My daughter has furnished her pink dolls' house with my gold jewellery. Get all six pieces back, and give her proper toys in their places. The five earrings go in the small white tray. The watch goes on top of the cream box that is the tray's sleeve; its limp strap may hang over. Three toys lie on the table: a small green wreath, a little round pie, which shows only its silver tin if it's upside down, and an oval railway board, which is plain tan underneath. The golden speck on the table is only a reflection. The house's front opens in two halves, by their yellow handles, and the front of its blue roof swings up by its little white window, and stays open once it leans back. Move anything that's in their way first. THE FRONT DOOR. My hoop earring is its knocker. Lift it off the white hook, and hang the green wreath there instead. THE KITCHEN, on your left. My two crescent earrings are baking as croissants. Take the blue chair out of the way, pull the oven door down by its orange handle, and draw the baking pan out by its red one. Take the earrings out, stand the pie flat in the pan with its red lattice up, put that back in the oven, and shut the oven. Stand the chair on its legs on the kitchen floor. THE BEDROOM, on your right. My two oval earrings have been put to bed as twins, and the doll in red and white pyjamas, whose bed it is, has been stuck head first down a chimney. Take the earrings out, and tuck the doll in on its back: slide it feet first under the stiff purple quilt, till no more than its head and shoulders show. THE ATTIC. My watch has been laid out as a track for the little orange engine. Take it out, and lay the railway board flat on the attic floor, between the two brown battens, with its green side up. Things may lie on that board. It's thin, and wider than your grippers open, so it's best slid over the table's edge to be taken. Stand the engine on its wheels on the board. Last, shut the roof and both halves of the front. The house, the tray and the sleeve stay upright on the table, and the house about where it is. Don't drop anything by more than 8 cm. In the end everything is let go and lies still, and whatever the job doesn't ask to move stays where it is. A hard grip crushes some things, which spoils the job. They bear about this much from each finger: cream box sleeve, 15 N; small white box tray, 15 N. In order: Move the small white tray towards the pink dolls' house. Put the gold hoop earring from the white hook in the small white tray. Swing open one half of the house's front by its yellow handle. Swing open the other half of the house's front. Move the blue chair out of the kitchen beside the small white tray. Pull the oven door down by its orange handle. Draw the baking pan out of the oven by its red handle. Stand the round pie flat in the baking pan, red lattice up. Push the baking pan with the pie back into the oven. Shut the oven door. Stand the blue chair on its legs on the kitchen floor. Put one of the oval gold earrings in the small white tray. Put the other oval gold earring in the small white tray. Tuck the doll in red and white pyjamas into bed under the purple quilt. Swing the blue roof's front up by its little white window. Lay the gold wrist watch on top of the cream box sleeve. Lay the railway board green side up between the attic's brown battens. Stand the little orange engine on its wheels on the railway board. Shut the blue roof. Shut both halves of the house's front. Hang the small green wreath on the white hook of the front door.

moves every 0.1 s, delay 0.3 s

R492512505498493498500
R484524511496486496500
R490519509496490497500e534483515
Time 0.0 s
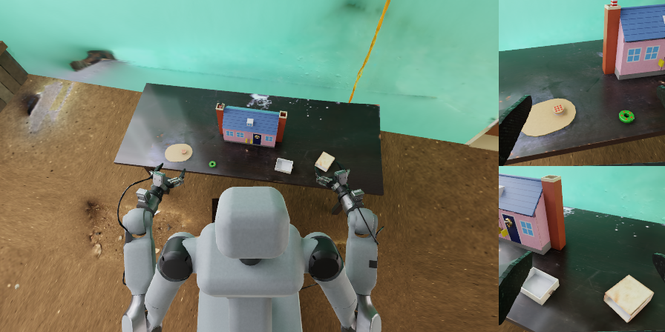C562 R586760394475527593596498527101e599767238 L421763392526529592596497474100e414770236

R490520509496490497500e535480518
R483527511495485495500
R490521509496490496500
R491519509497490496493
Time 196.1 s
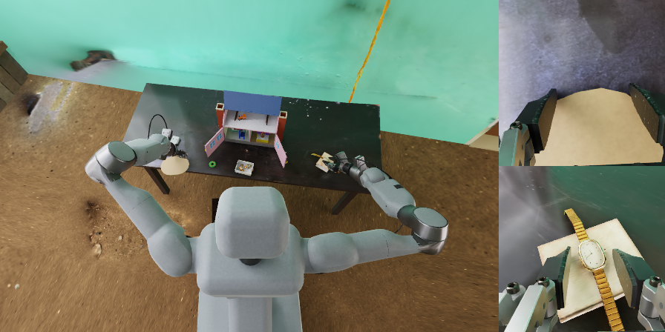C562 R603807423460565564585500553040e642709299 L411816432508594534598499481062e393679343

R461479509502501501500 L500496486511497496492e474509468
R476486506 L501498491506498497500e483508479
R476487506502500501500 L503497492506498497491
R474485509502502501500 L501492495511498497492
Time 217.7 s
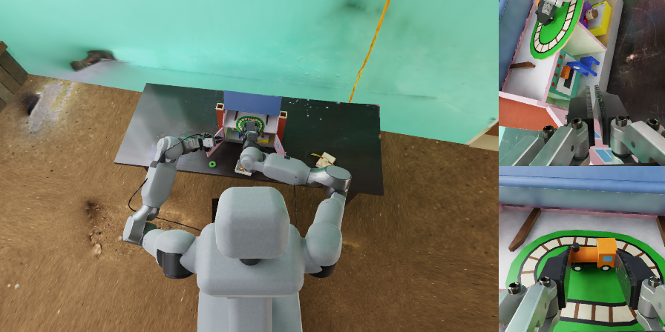C562 R504777462501541591600500499039e589744359 L467780437567558546516549414000e396766320

R500501499 L471496503484504494500e490467528
R498501499 L482497504490502496500e487472515
R499502499 L482501503491501498500
L485500499489503496500
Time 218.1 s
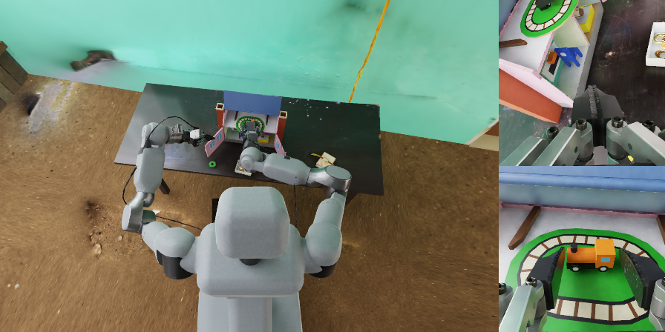C562 R504777462502541591600499499051e589744359 L458779437575559529514529405000e395760328

L484498501490503496500e494472518
L490498503495501498500e490474510
L487502502495500501500
L491500499494502499500
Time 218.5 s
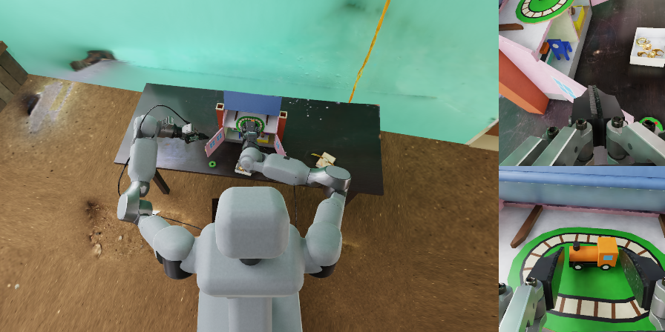C562 R504778462501542591600499499051e589744359 L452778437579559517511514402000e393749336

L491499500494502498500e492469511
L488502500494501499500
L487503500495501500500
L488501500495501500500
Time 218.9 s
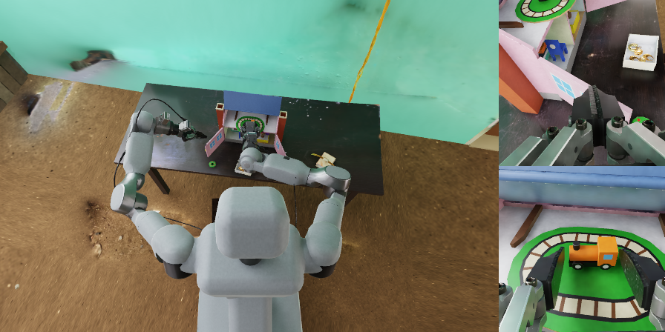C562 R504778462501542591600499499051e589744359 L450778437581557511509506401000e390739340

L490502500496501501500
L492503499498501502500
Re500505498 L496502499
Re500505498
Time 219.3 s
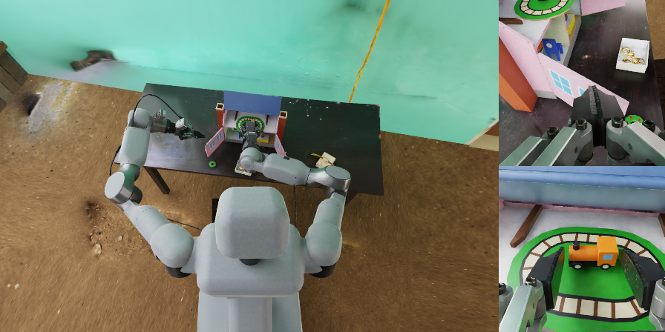C562 R504778462501542591600499499051e589744359 L447778438582556507508501400000e389730343

hold
R499498500 L501498500
hold
hold
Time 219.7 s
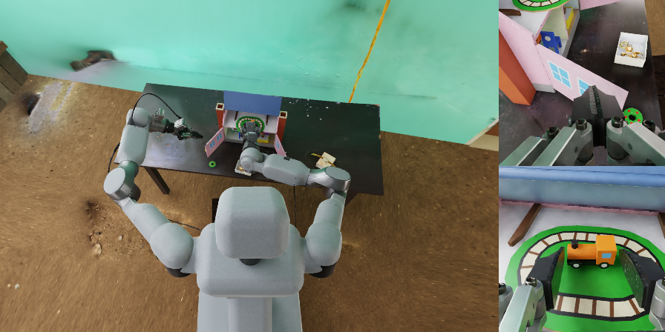C562 R504778462502542591600499499051e589745359 L446779437582557506507500400000e389727344

hold
hold
hold
hold
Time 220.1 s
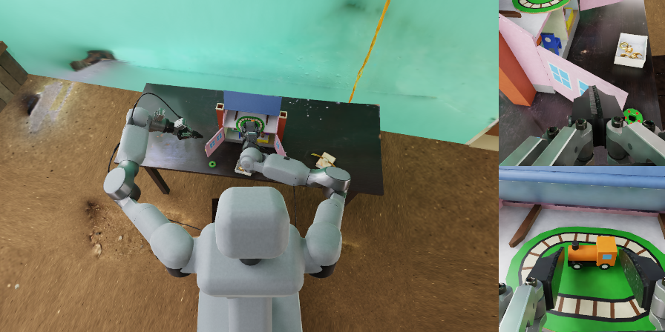C562 R504778462502542591600499499051e588744359 L446778438582557506507500400000e389727344

R500497491493502501500
R500494482486503501500
R496487481485503501500
R497488482486504501500
R496494482486504502493
R495498482485504502493
R496500483485504501487
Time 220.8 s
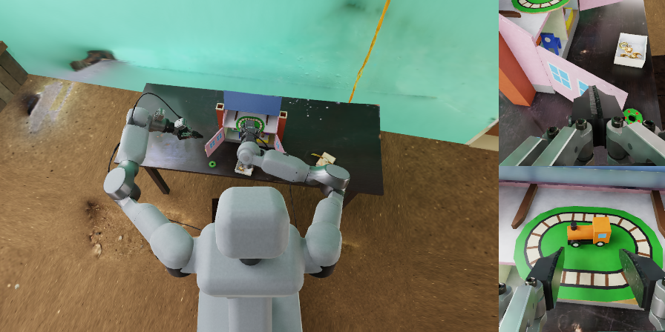C562 R504777453506561579600499493051e585742361 L446778438582557506507500400000e389727344

R496500484485504501490e497446519
R501506491490504500494e499456514
R503512497494503499500
R502513502496502500500
